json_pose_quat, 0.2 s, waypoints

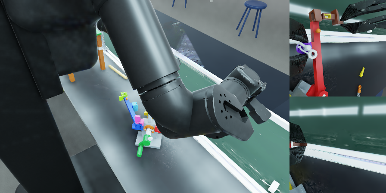R 358 -260 103, -4 35 -94, -99 -14 -1, 6. L 296 -159 78, -3 -72 -69, -100 7 -2, 25. Camera -169 -601 717, 42 62 -66, 83 -56 0
{"right": {"position": [0.358, -0.260, 0.103], "rotation": [0.122, -0.745, 0.643, 0.133], "gripper": 0.006}, "left": {"position": [0.296, -0.159, 0.078], "rotation": [0.279, 0.625, -0.675, 0.276], "gripper": 0.025}}

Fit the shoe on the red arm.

{"right": {"position": [0.357, -0.254, 0.104], "rotation": [0.122, -0.747, 0.640, 0.132], "gripper": 0.000}, "left": {"rotation": [0.276, 0.626, -0.676, 0.273], "gripper": 0.000}}
